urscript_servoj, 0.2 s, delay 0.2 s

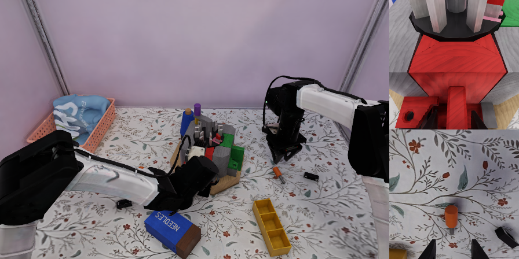R joints 22 131 113 -77 0 -1, 398 -252 69, -4 -2 -100, 36 -93 0, 36. L joints -61 117 69 5 -40 -29, 329 10 82, 83 -22 -51, -26 -96 -2, 36. Camera -171 12 679, 76 2 -65, 2 -100 0
servoj([0.3819, 2.2786, 1.9717, -1.3379, -0.0033, -0.0174]) # right
rq_move(157) # right
servoj([-1.0665, 2.0412, 1.2023, 0.0847, -0.6954, -0.4988]) # left
rq_move(158) # left

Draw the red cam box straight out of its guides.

rq_move(155) # right
servoj([-1.0551, 2.0508, 1.2225, 0.0980, -0.6790, -0.4929]) # left
rq_move(156) # left
